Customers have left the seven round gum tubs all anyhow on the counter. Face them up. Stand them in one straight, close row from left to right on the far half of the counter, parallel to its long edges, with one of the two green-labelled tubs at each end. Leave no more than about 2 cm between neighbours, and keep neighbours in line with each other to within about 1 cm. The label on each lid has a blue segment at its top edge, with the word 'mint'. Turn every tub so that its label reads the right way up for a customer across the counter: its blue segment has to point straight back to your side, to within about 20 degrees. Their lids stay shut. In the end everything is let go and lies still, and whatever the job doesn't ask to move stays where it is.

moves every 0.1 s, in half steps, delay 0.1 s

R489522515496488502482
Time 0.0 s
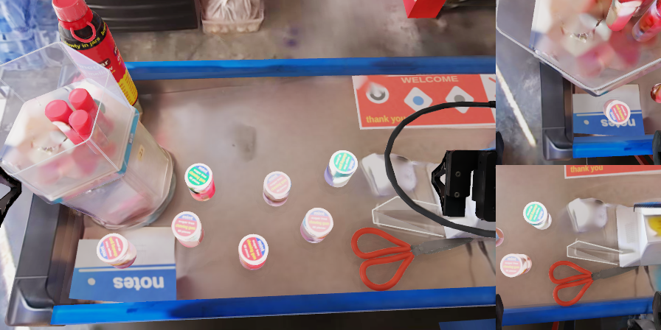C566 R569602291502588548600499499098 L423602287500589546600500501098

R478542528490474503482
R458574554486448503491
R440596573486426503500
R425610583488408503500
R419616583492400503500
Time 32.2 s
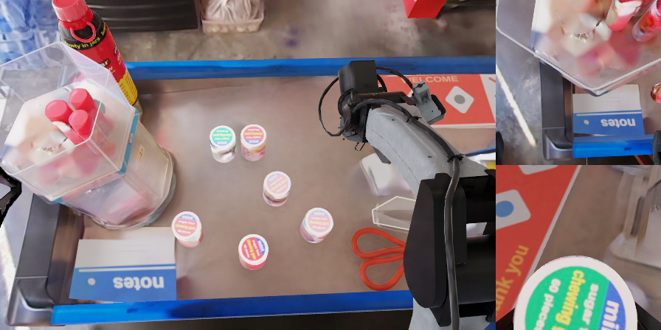C566 R580663337570567524536496407050 L423602287500589546600500501098

R504496502
R504498502
R504498502
R508506503
R512516503498500502500
R512522503
R508528503496500502500
R502524502
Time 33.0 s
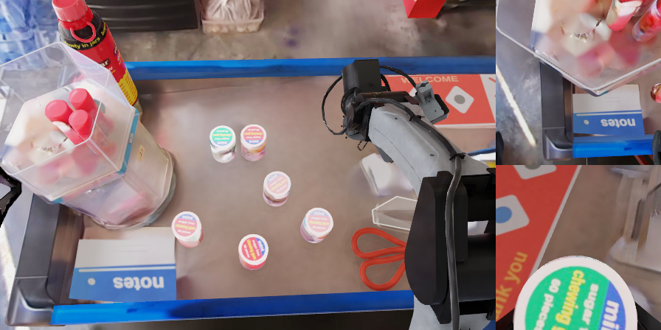C566 R582664337570567524535497406050 L423602287500589546600500501098

R500520502
R498510504498498502526
R498508504500498502526
R498506504500498502514
R500508502
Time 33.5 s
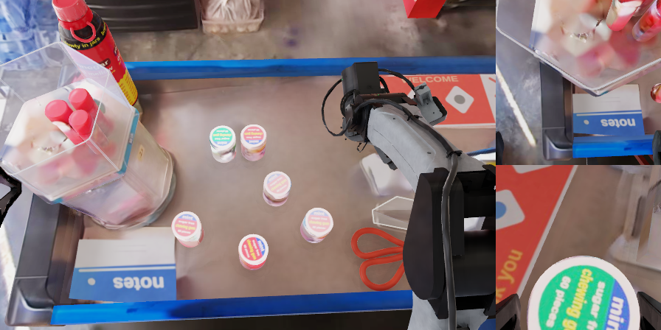C566 R582665337570567523535495406075 L423602287500589546600500501098

R499476510504496502500
R500444518510496503500
R482428506508488505500
R465422487503482506500
R427410466501464512505
R395410451497448516505
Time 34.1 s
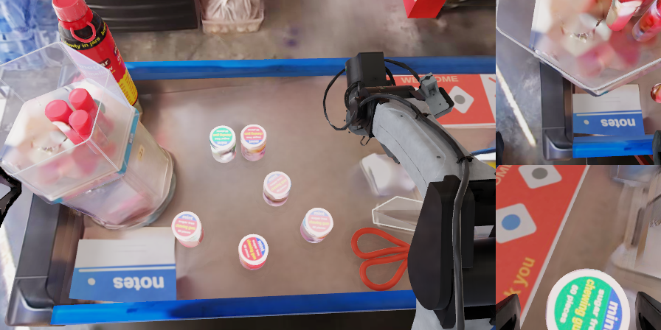C566 R582657338569567527538498407076 L423602287500589546600500501098

R361430430490430521500
R350448417484420523500
R347474401476414522500
R346490393472410521500
R348502387469406517500
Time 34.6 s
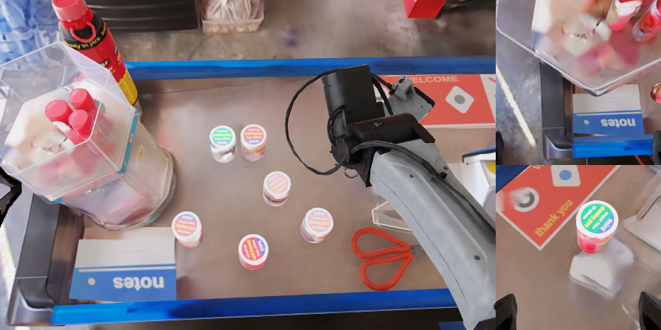C566 R558642324547575547572499431080 L423602287500589546600500501098

R348506385471404517500
R349508381473402512500
R351510376475400510500
R355514374477400508500
R358516372476400506500
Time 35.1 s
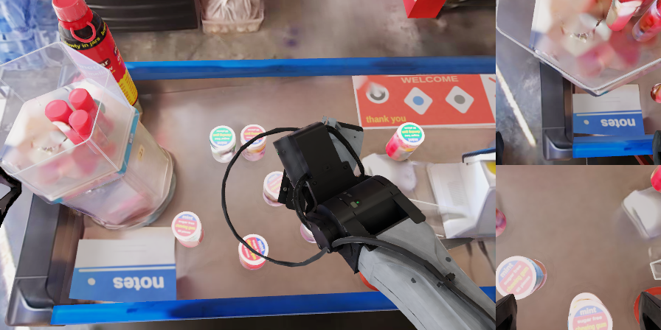C566 R529641303512584553598497482080 L423602287500589546600500501098

R373518378478406504500
R388520385480412502500
R414534409482430502500
R434546427482446500500
R463550449486468499500
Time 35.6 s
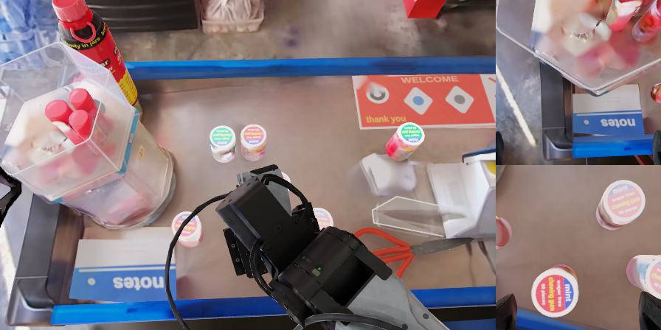C566 R507643285487589544594497534080 L423602287500589546600500501098

R479550466488482499500
R492542473488488499500
R492532475490490499500
R490524477490490501500
R490522477490490503500
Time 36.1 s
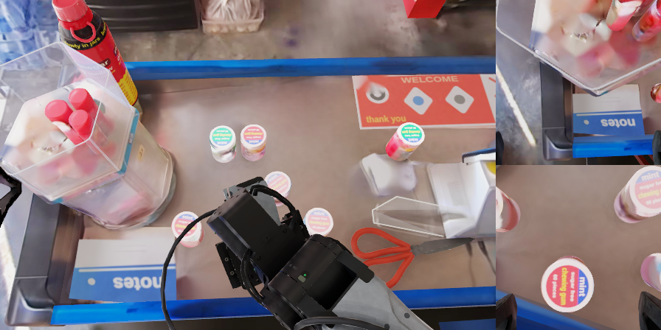C566 R505647283486590541592496540080 L423602287500589546600500501098

R490522477492490503500
R490520477492490503500
R490520477492490503500
R490520477492490503500
R490520477492490503500
R490520477492490503500
R490520477492490503500
R490520477492490503500
R492514481492492503500
R495506486496494502500
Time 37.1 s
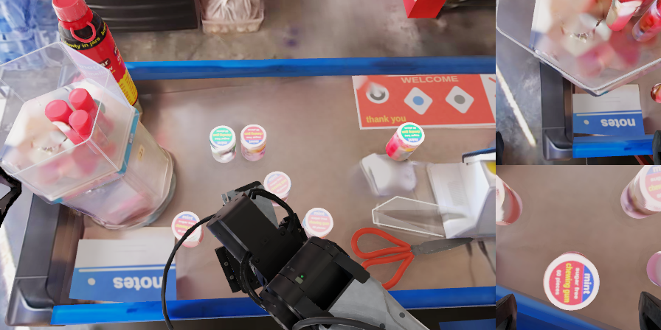C566 R504649281485591538591497542080 L423602287500589546600500501098

R495502492
R497502494
hold
hold
hold
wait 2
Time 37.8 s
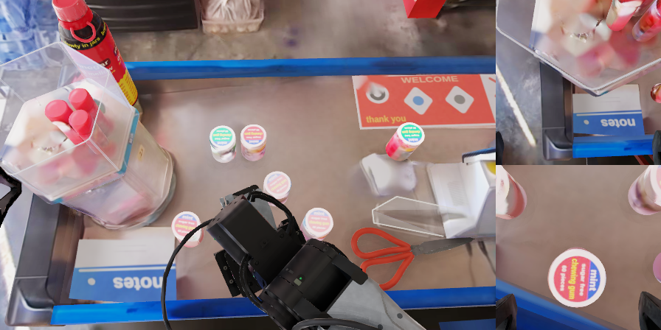C566 R503650280484592536590498544080 L423602287500589546600500501098

R500496500
R500496500
R500494500
R500496500
R499514508
R497534516
R501566516
R505592514495500494500
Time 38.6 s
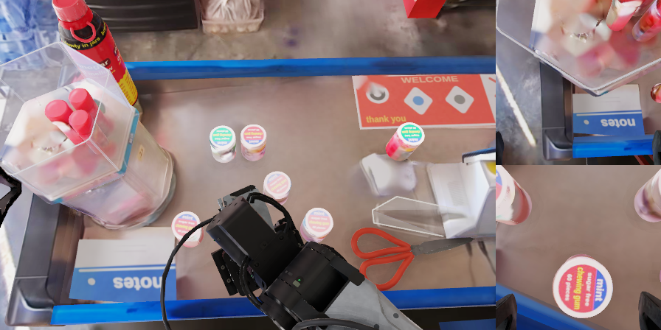C566 R502651281481591538589500545080 L423602287500589546600500501098

R512594505491500493500
R516580503493502493500
R514552505496504496500
R514536505496504496500
R512522505496504496495
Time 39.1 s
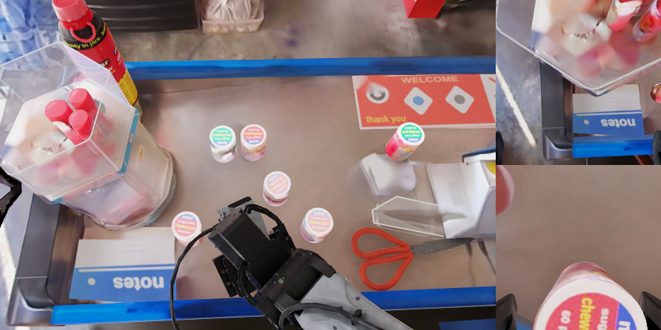C566 R501667281481591537588499547080 L423602287500589546600500501098

R510516505498504498495
R511512507498504498490
R512512505498504496490
R513510507498504496490
R511510507498504496490
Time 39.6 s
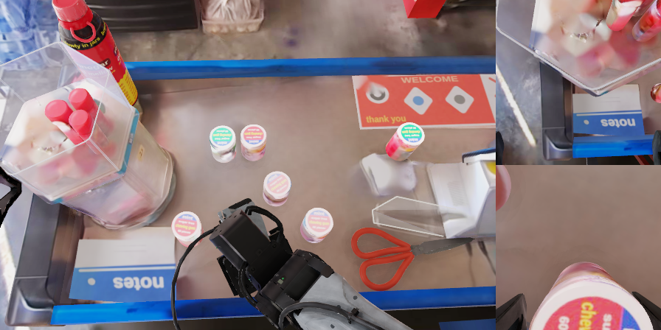C566 R501668281481591537588500547066 L423602287500589546600500501098

R507482515502506502490
R504454522506506505490
R513426531506516505490
R518396543511526507490
R534382573510550505490
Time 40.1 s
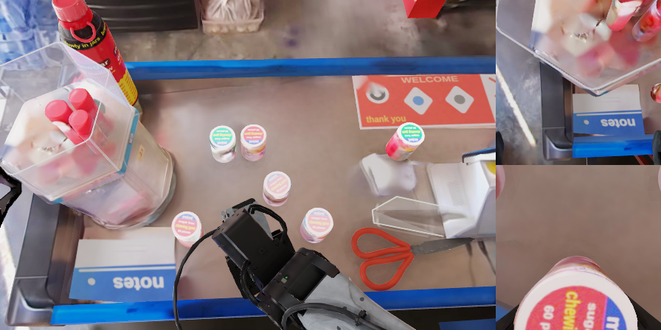C566 R503665281484592535589499545050 L423602287500589546600500501098

R556382594508572503495
R584392615508596503495
R603410626508612501495
R623442628508620499505
R633460627510624499500
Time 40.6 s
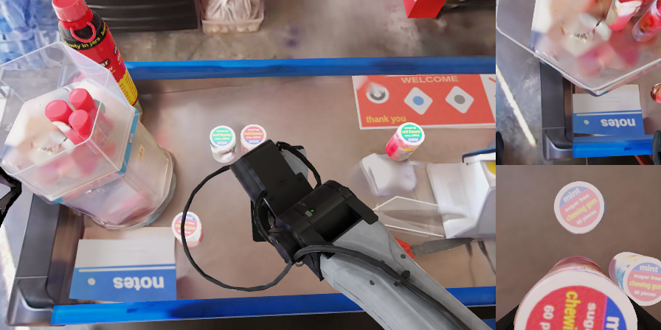C566 R517646297502593537600498499050 L423602287500589546600500501098

R641480622510626499500
R643494620510626499500
R643508616512624499500
R644520612514622497500
R636526605516614495500
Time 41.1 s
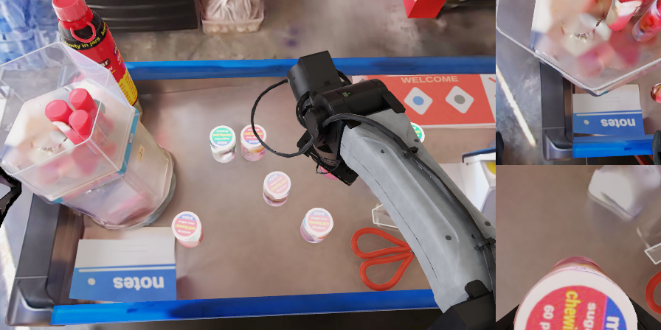C566 R543647320528593524571496430050 L423602287500589546600500501098

R627530597515610493500
R605536579513592493500
R586542567513576491500
R562548539509552491500
R544550520507536491500
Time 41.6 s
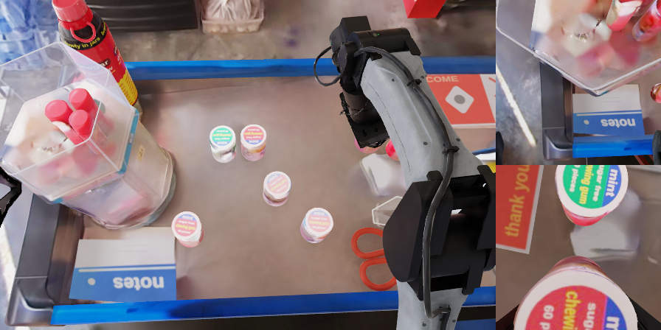C566 R562657335538592505521497402050 L423602287500589546600500501098

R523534508503520494500
R510524503502510496500
R512520497497508494500
R514518497495506494500
R516514497497506494500
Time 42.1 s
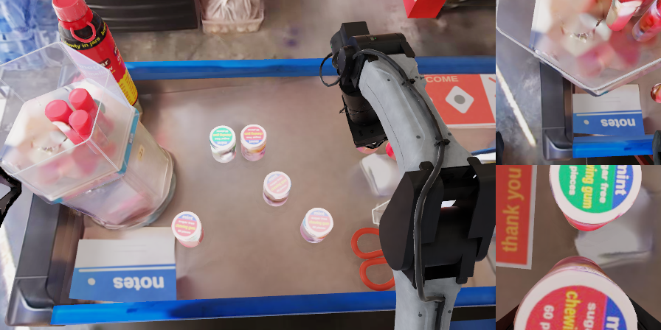C566 R563661337539592505513499401050 L423602287500589546600500501098

R516514499497506494500
R516514497497506494500
R516512497497506494500
R516512497497506494500
R516510499497506494500
R516512499497506494500
R516510499497506494500
R516512499497506494500
R516510499497506494500
R516510499497506494500
R516510499497506494500
R516510499497506494500
R516510499497506494500
R514508501499504494500
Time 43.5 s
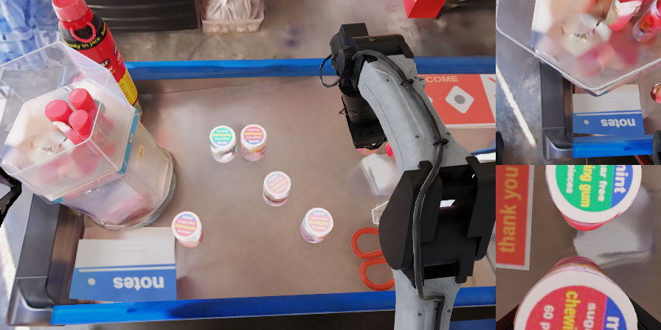C566 R563662337539592504512499401050 L423602287500589546600500501098

R510502503
R508496501
R508496499
R506496499
R506496499
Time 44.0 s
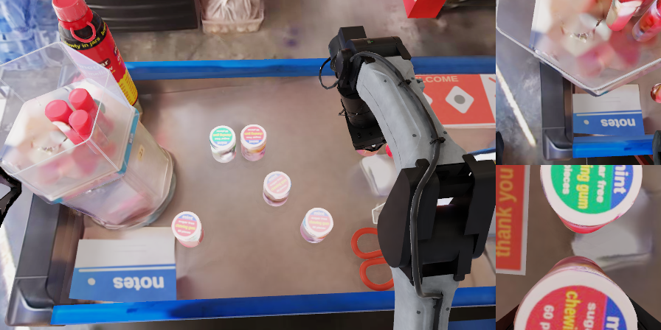C566 R564663337540592503511498401050 L423602287500589546600500501098

R506496499
R506496499
R506496499
R506496499
R504498500
R504498500
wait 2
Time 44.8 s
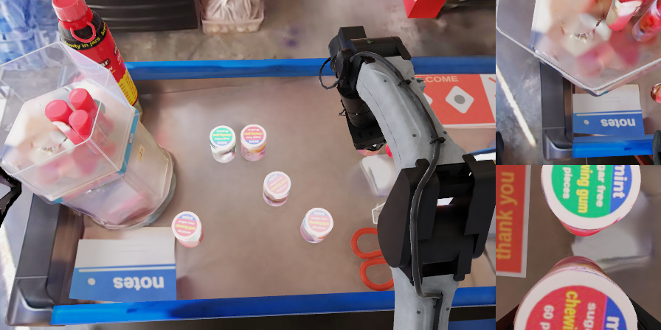C566 R564663337541591503511498401050 L423602287500589546600500501098

R514508499496502500500
R526518496494502499500
R526524500
R520528500
R510524499494498501500
R506524495492498501500
R504518496494496501526
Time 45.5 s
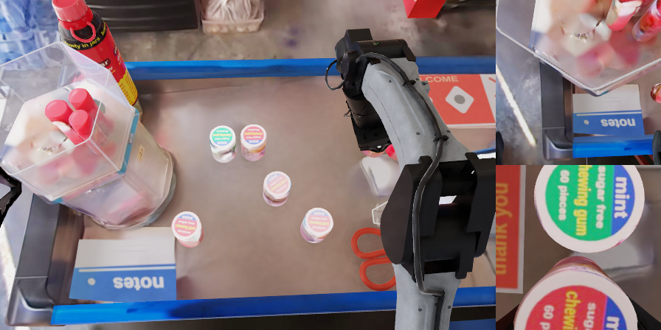C566 R567666337542591501509497400050 L423602287500589546600500501098

R504512498496498500526
R504508498496498500514
R504508498
R504496500
R506482501500498500500
R495444506506496499500
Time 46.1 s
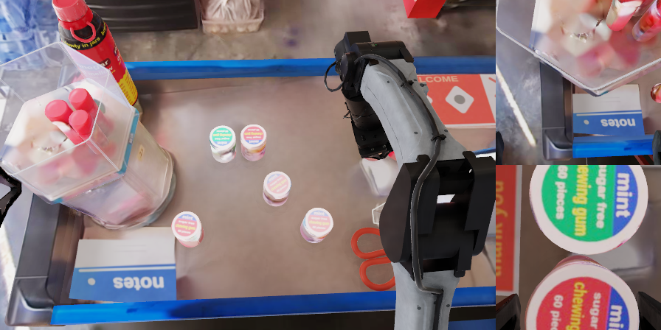C566 R568666337542591500509496401075 L423602287500589546600500501098

R483408508512496499500
R460380503518494496505
R439364495522490496505
R397380467517488507500
R369402445512486517500
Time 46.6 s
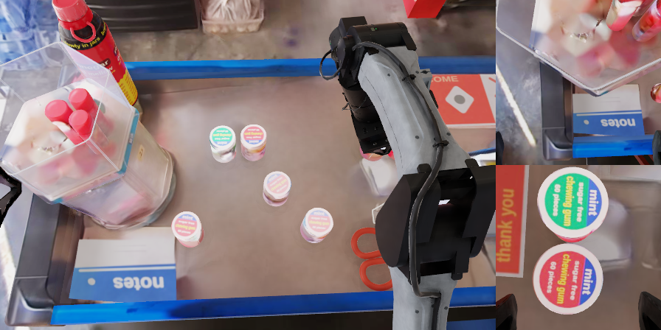C566 R563654334545589501512495401080 L423602287500589546600500501098

R353434430508486523500
R349464421500486526500
R349484421498488526500
R349490421498488526500
R365496425496492522500
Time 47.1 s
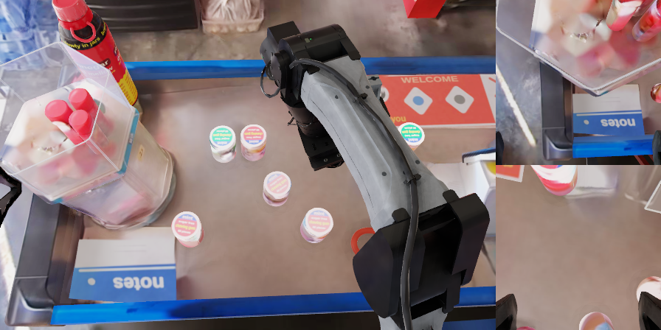C566 R535645322536593508525498403080 L423602287500589546600500501098

R382500432496494518500
R413514449495498514500
R441526463495500510500
R464522481497502508500
R477514490499500508500
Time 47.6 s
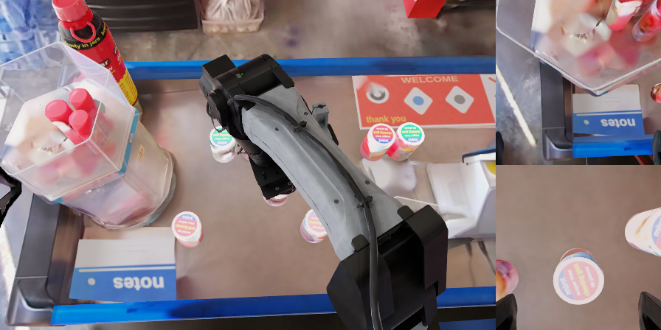C566 R517649313530595507530497405080 L423602287500589546600500501098

R483510491499500506500
R485508489497498506500
R485504489497498506500
R485504489497498506500
R487502489496498504500
R487502489496498504500
R485504489497498506500
R485504491499498506500
R487502489496498504500
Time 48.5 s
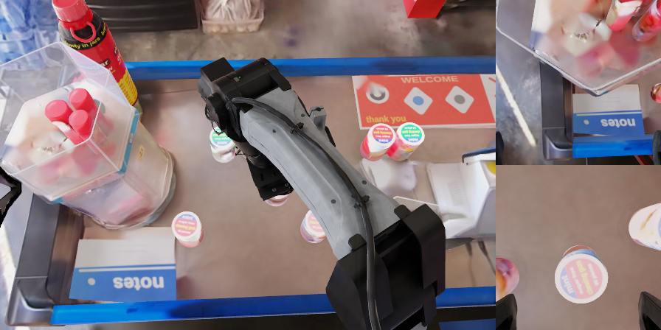C566 R516650313530595507529498404080 L423602287500589546600500501098

R487502489496498504500
R485502489497498506500
R485502491499498506500
R485500489499498506500
R487500489496498504500
R487500489496498504500
R485500491499498506500
R483500493499498506500
R485500491499498506500
R485500489499498506500
R485500489497498506500
R487500489496498504500
R485498489499498506500
R485498491499498506500
R485498491499498506500
R485498489499498506500
R489512491499496506500
R493524491501494508500
R497556488499496508500
R501572488497496510500
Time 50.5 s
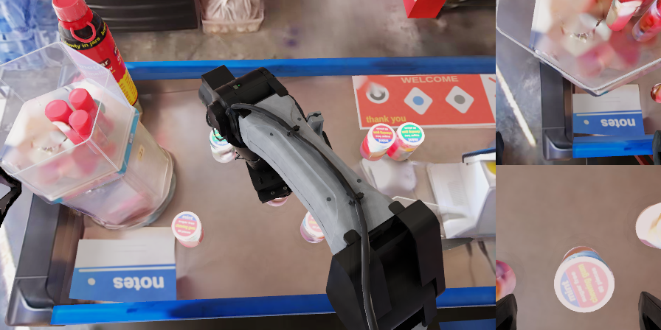C566 R516656313529595508529499404080 L423602287500589546600500501098

R501574486495496508500
R501570484493496507500
R501548488493496507500
R501536490492498505500
R499524492492498505495
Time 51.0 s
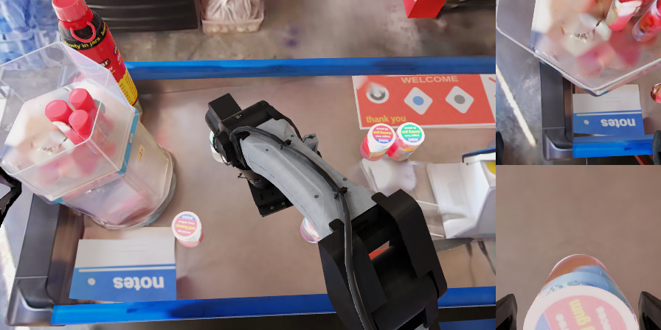C566 R516670312527596508530499405080 L423602287500589546600500501098

R499520492492498503495
R499520490492498503490
R499518490492498503490
R499516490492498503490
R499516492492498503490
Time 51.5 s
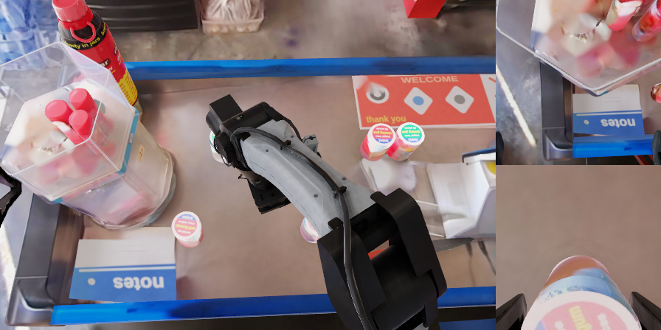C566 R516670312527596508530499405067 L423602287500589546600500501098

R496488498499498506490
R490458505503496510490
R493432513503476512490
R496406522505456512490
R501404536503414512490
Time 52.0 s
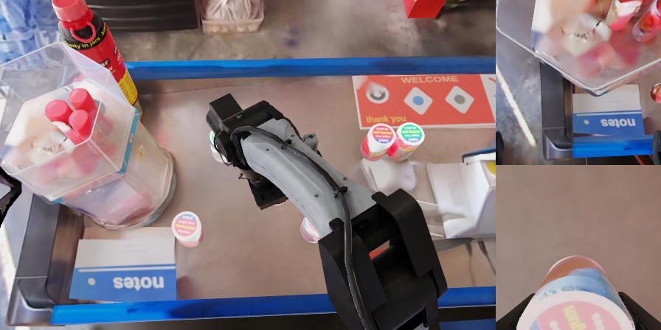C566 R516670312527596507532498405050 L423602287500589546600500501098

R506410544501382512495
R506418552501356508495
R503424556503342506495
R502446548498336502505
R500460542496332502500
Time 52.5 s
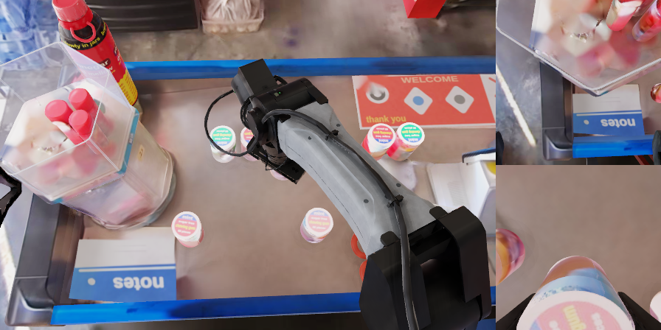C566 R520657322513597521587499450050 L423602287500589546600500501098

R496470543498328504500
R490478545503328508500
R486492545507326509500
R482506544509326511500
R473522540509336513500
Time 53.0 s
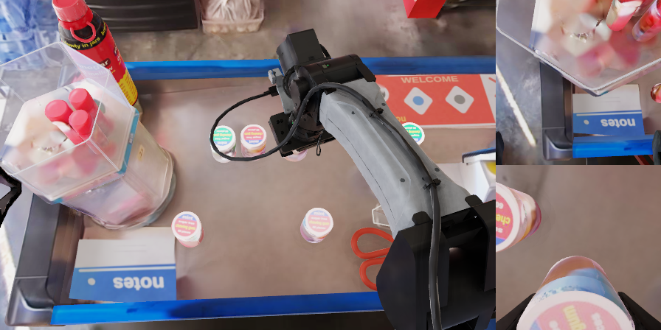C566 R523655331493598519590498544050 L423602287500589546600500501098

R465530539512348517500
R464542523510388517500
R469548509506424518500
R476530500503458514500
R482518500503478510500
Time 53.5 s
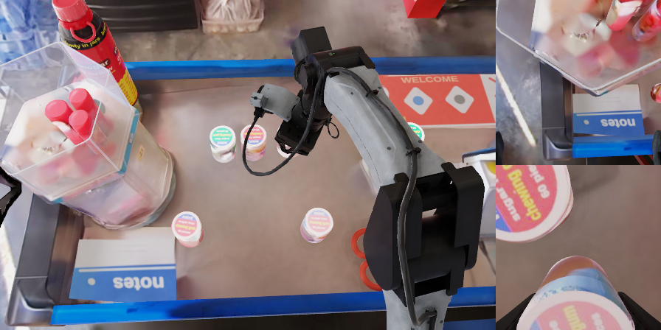C566 R521665336479597510539499592050 L423602287500589546600500501098

R488512495499488508500
R488510495499492508500
R488508495499492508500
R488508495497494508500
R487506493497494508500
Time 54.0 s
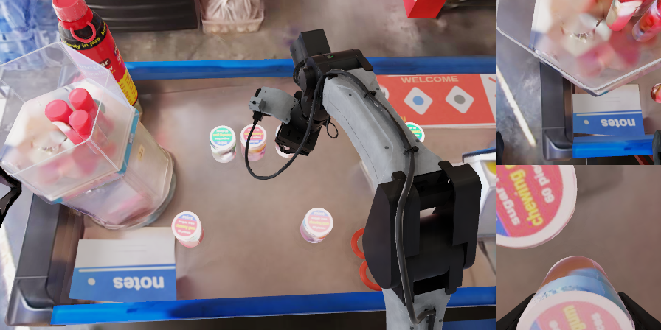C566 R521666337479597510535498594050 L423602287500589546600500501098

R488506495497494508500
R488506495497494508500
R488506495497494508500
R488504495497496508500
R488504495497496508500
R488504495497496508500
R488502495497496508500
R488502495497496508500
R488502495497496508500
R488502495499496508500
R488500495499496508500
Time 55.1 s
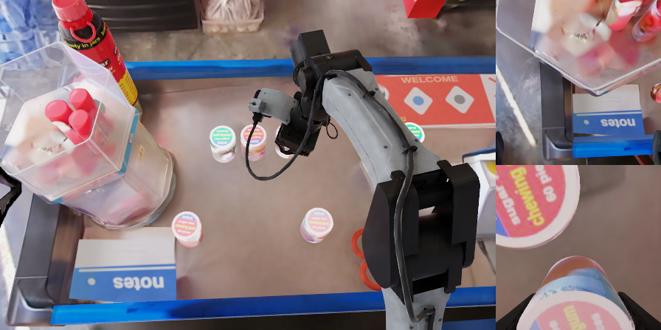C566 R520666336478597510534498594050 L423602287500589546600500501098

R490500495499498508500
R492502497499498506500
R494502497499498506500
R494500497499498506500
R494500497499498506500
R494500497
R494500499
R494502499
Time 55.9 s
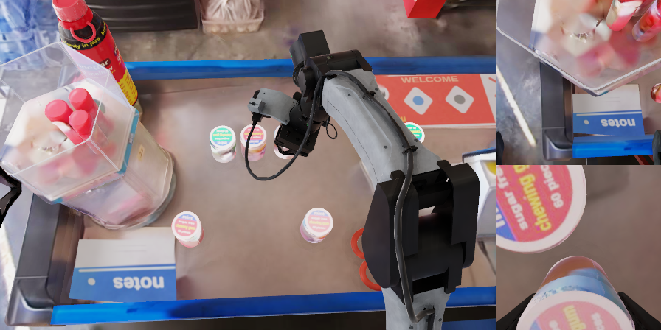C566 R520666336477597509533499594050 L423602287500589546600500501098

R496502498
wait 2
R494508499
R488512499498498504500
R488520497
R490524497496498502500
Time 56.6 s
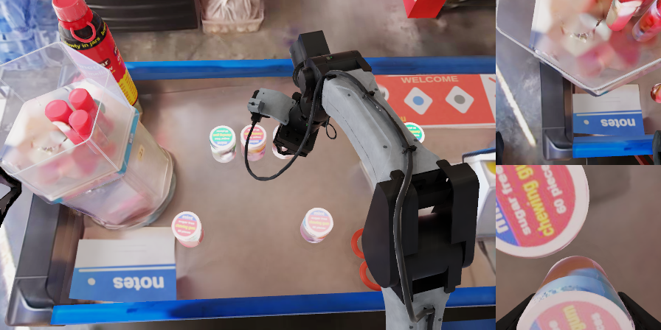C566 R519667336475596509532500595050 L423602287500589546600500501098

R490520495
R492516497
R492508497498500502526
R492504499498498502526
R490504497498498502514
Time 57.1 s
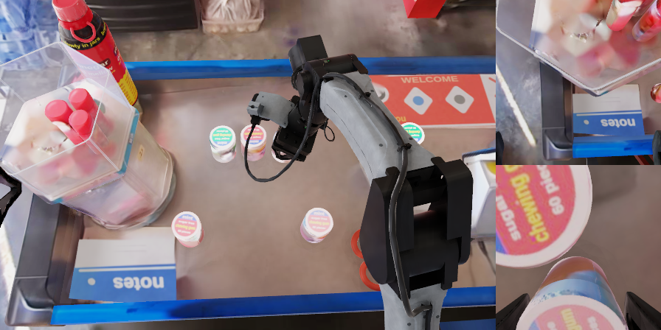C566 R519669336475597507532501595068 L423602287500589546600500501098

R492504499
R488482503502498502500
R487460507506498503500
R483420510510496505500
R483384510515494507500
R468350499519488510505
